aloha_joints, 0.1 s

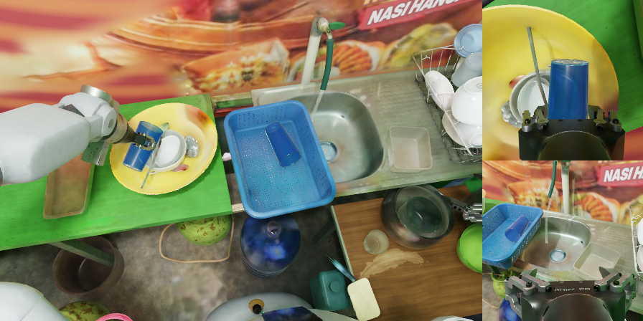R joints -142 48 110 121 53 -31 -49, 297 -466 338, 74 30 -60, 37 -93 0, 102. L joints 118 58 -43 -90 53 -29 -6, 584 273 218, 29 -12 -95, 45 89 2, 65. Camera 103 66 1034, 43 -7 -90, -15 -99 0
[2.063, 1.013, -0.756, -1.569, 0.927, -0.509, -0.098, 0.64, -2.487, 0.839, 1.920, 2.110, 0.926, -0.549, -0.858, 1.00]

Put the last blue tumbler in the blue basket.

[2.047, 1.012, -0.753, -1.575, 0.926, -0.520, -0.102, 0.24, -2.487, 0.839, 1.920, 2.110, 0.926, -0.549, -0.858, 1.00]
